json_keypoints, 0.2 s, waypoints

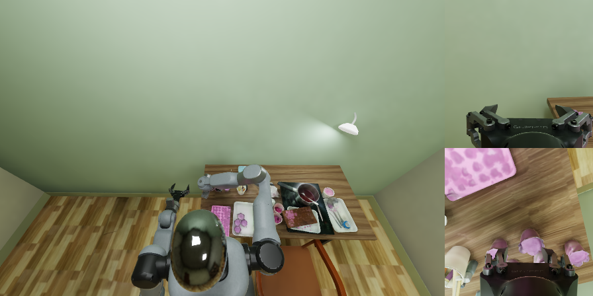R 539 -28 73, 36 -21 -91, 50 87 0, 62. L 543 228 168, 95 -14 -29, -15 -99 -1, 102. Camera -98 -64 1289, 65 -2 -76, -6 -100 -3
{"right": {"points": [495.3, -3.6, 181.9, 518.3, -63.8, 72.7, 559.0, 7.0, 72.7]}, "left": {"points": [429.3, 244.4, 202.8, 534.1, 167.5, 168.0, 552.0, 287.9, 169.0]}}

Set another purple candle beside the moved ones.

{"right": {"points": [471.8, -42.9, 204.5, 470.2, -93.3, 88.1, 520.6, -28.2, 88.3]}}
